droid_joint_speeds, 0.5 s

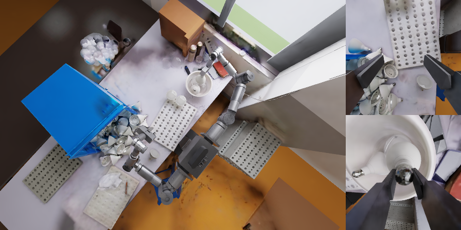R joints -1 17 18 -69 92 107 -2, 425 -679 194, -2 13 -99, 0 -99 -13, 22. L joints -9 88 -38 -83 -97 109 4, 430 98 353, 1 -34 -94, -100 0 -1, 62. Camera 288 -30 1511, 7 -8 -99, -76 -65 0

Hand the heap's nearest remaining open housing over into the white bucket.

[-0.02, 0.00, -0.01, 0.00, 0.00, -0.02, 0.00, 1.00, 0.00, 0.00, 0.00, 0.00, 0.00, 0.00, 0.00, 0.25]
